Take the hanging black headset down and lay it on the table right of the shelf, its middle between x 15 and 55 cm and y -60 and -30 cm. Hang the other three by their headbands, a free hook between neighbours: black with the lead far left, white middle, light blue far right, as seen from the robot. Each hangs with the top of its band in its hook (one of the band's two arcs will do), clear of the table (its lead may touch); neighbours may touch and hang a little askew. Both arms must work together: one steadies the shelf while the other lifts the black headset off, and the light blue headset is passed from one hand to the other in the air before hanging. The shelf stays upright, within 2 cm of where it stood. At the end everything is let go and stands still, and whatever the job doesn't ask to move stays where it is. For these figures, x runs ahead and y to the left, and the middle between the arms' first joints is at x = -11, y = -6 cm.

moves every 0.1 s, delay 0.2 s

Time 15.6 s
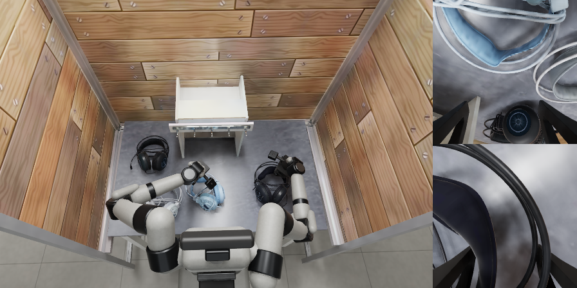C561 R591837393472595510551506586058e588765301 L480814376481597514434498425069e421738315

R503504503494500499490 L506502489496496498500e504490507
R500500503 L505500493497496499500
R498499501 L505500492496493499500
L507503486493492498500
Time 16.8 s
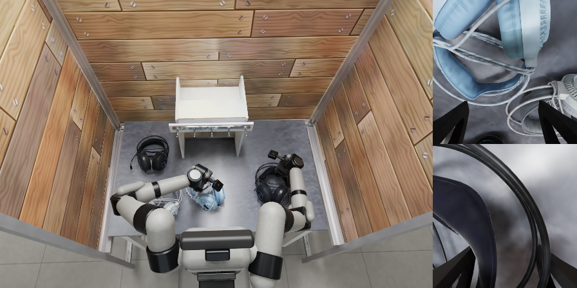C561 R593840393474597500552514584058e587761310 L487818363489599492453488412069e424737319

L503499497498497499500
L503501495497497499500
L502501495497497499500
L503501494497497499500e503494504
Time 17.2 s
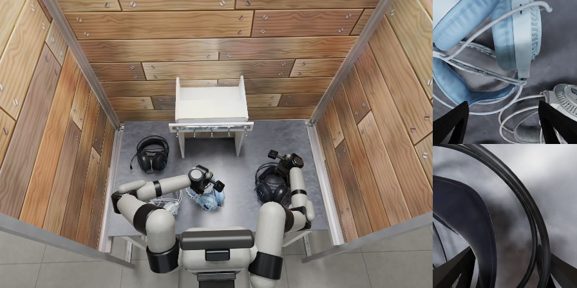C561 R593840394474597500552514584058e587760310 L488818361490599488457485411069e425736320

Re504496500 L503501493497497500500e504492505
Re504495500 L502500496499497500500
L503499497499497500500
L502501494498497500500
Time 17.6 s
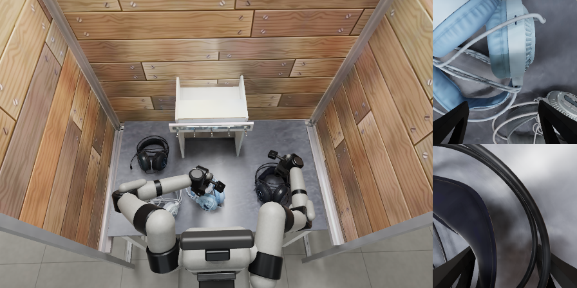C561 R592841393474597500552515584058e587760310 L490819359492598484461483410069e426735320

L503501493497497499500
L504501493497498499500
L504501493497497499500e502496503
L504499494497497499500e503495504
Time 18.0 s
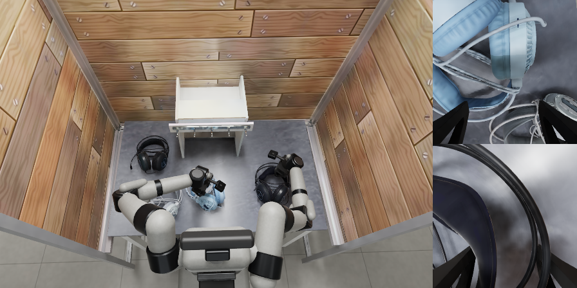C561 R593841393474597500552514584058e587759311 L490819358493598483464482409069e426735321

L502499497
hold
L500501498
hold
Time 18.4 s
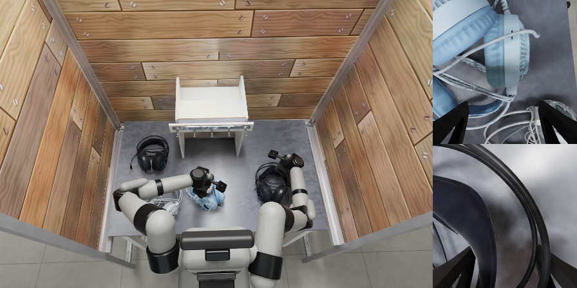C561 R593840394474597500552514584058e588759311 L491819356496598480466480408069e426735321

L500501498
hold
hold
hold
R500502500 L501505497
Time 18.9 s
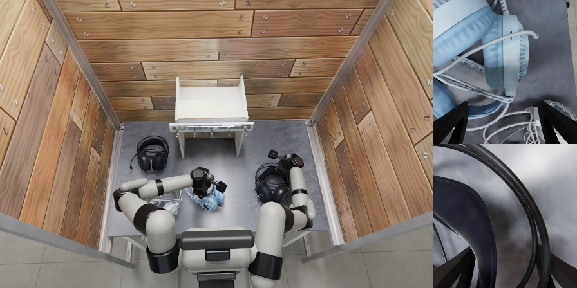C561 R593840394474597500552514584058e588759311 L492819355496598479466479408069e427735321

R500503500501499500490 L502511495500499500500
R499504500 L503514493
R497505500 L503515492
R497506499500498501490 L502513494
R497506500 L501512497
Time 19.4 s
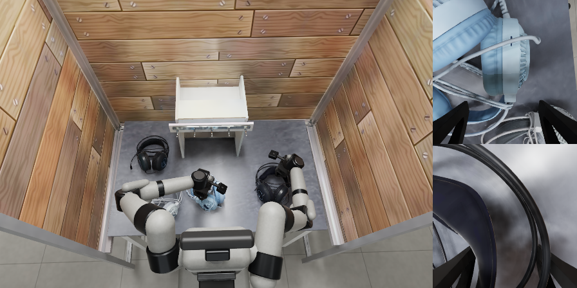C561 R594841393475597500553514584058e587759311 L492822354496598479467479408069e427737321

R496505502500497501490 L500514497
R496504504501497500490 L499516496
R497503503 L499516496
R496505503501497500490 L500515496
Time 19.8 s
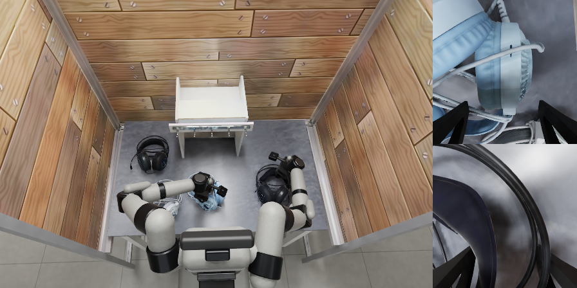C561 R594844392474597499552515584058e587759312 L492827352495598479468479408069e428740321

R496507502501497501490 L501515497
R497507502501497501490 L502515496
R497506501501498500530 L502509497500501500460
R497504501501498499530 L502503498500501500460
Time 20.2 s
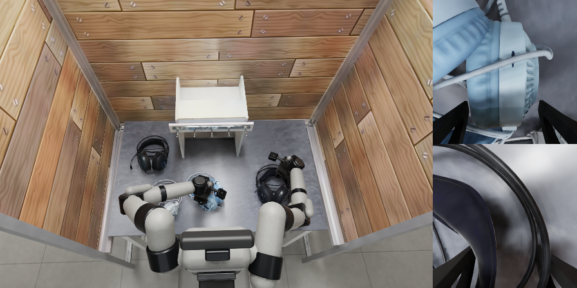C561 R594845393473596499550515585058e586759313 L492833351495598479469479407069e429743320

R497503501501498500526 L502500501501501500460
R497502500500499500507 L501500501501501500460
R496503499 L502500501501501499460
R497502500 L502500501501501499460
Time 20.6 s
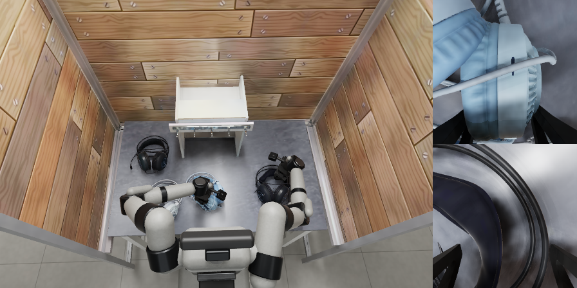C561 R594846393474596499549514586085e585759314 L492835351495598479469479407051e430744319

R498502500
R499495500 L500496500
R503489499 L500492500
R505485500 L501488499
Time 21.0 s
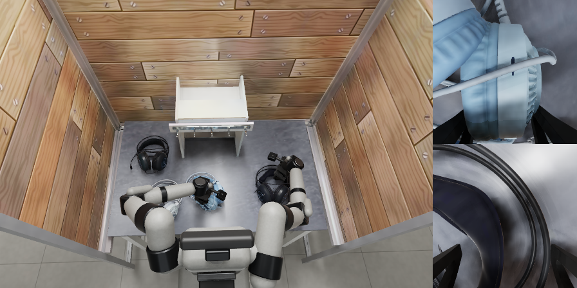C561 R593846394474596499549514586086e585759314 L492835351495598479468479408051e430744319

R508485498 L499487499
R505487497 L498486500
R504488497 L499488499
R500489497500500500489 L500491499501501501490
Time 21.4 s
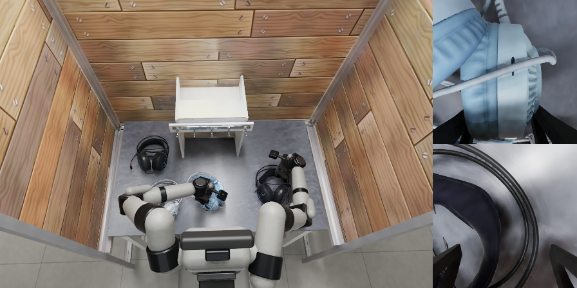C561 R595840395474597500548513587086e587758312 L493831350496598480467480408051e429742319

R495489497502499501489 L501492500502502501490
R492489497502499501493 L503492502504502500490
R493490496502500501500 L502491506505502500490
R494488497502500501500e511495490 L502492506505502500490
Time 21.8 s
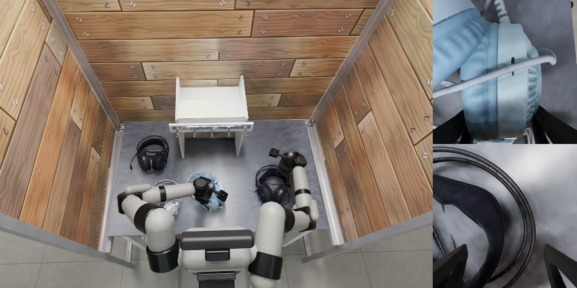C561 R593835395473596502547511588074e590758309 L493829349495598482466481408051e428740320

R496491498e509494494 L502494505504502501490
R495493499502499499500 L502495505504502500490
R490493500504499500500 L503496505504502500490
R486494499504499501500 L505496506505502500490
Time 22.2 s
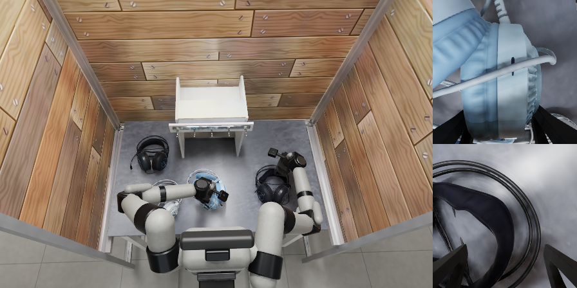C561 R591831394472596504546509588074e593757305 L493827350493599487464485408051e428739320

R489496497503500501500 L505496506505503500490
R490494499503499500500 L506495506505503500490
R489493500504499500500 L505495507505503500490
R488493499504499501500 L506496506505503500490
